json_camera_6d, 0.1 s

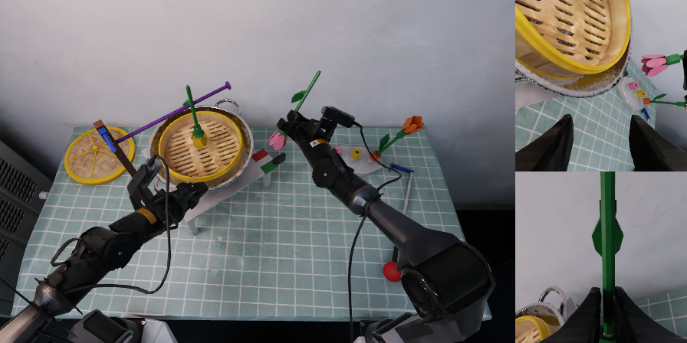R 92 -137 757, -26 -64 72, 84 22 50, 7. L -133 45 663, 49 -34 81, 59 -55 -59, 39. Camera 849, 0 -50 -87
{"right": {"position": [0.092, -0.137, 0.757], "rotation": [0.478, -0.734, -0.481, 0.837, 0.216, 0.502], "gripper": 0.007}, "left": {"position": [-0.133, 0.045, 0.663], "rotation": [-0.640, -0.766, 0.068, 0.595, -0.549, -0.587], "gripper": 0.039}}

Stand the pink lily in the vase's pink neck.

{"right": {"position": [0.114, -0.131, 0.762], "rotation": [0.626, -0.708, -0.329, 0.733, 0.389, 0.557], "gripper": 0.000}, "left": {"position": [-0.133, 0.045, 0.663], "rotation": [-0.640, -0.766, 0.069, 0.594, -0.550, -0.587], "gripper": 0.040}}
